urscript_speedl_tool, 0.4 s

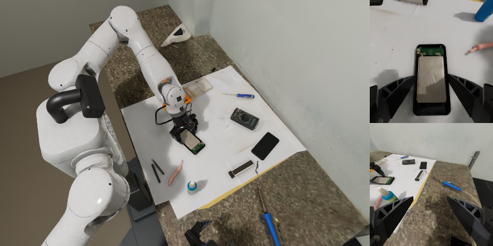R 104 743 25, 57 59 57, 71 -1 -70, 80. L 17 900 444, 29 91 -31, -73 0 -69, 80. Camera 919, 0 86 50, 100 0 0

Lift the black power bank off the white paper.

speedl(in_tool([0.000, 0.000, 0.000, 0.00, 0.00, 0.00]), a=5) # right
rq_move(0) # right
speedl(in_tool([-0.003, 0.001, 0.007, -0.01, 0.00, 0.00]), a=5) # left
rq_move(129) # left
